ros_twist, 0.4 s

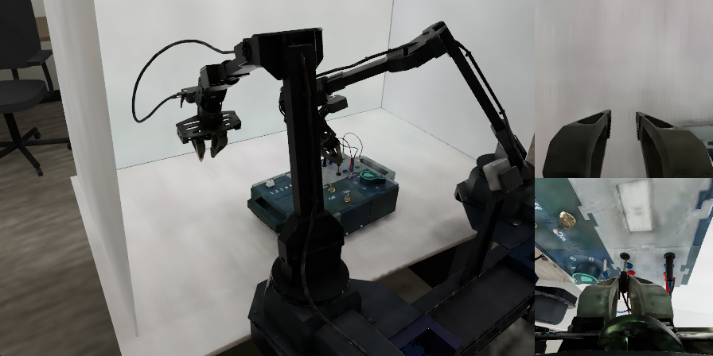R 318 -72 132, -27 -56 -78, 96 -24 -16, 7. L 462 226 177, 32 -2 -95, -7 -100 0, 24. Camera -363 627 672, 69 -49 -53, -58 -82 0

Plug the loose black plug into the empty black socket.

right_twist: {linear: {x: 0.000, y: 0.007, z: -0.012}, angular: {x: 0.00, y: 0.00, z: 0.00}}
right_gripper: {position: 0.000}
left_twist: {linear: {x: 0.000, y: 0.000, z: 0.001}, angular: {x: 0.00, y: 0.00, z: 0.00}}
left_gripper: {position: 0.024}
